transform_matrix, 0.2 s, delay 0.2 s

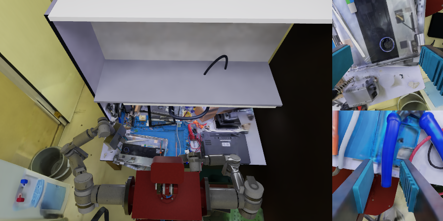R 283 -127 34, 19 3 -98, 18 -98 0, 30. L 336 305 160, -6 -16 -98, -93 37 0, 73. Camera -91 -9 1328, 51 3 -86, 3 -100 -1
right matrix: 0.965 0.182 0.189 0.283 0.179 -0.983 0.031 -0.127 0.192 0.004 -0.981 0.034; gripper: 0.030
left matrix: -0.367 -0.928 -0.064 0.336 -0.914 0.373 -0.161 0.305 0.174 0.000 -0.985 0.160; gripper: 0.073

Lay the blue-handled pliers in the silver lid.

right matrix: 0.965 0.182 0.189 0.283 0.179 -0.983 0.029 -0.127 0.191 0.006 -0.982 0.020; gripper: 0.000
left gripper: 0.074
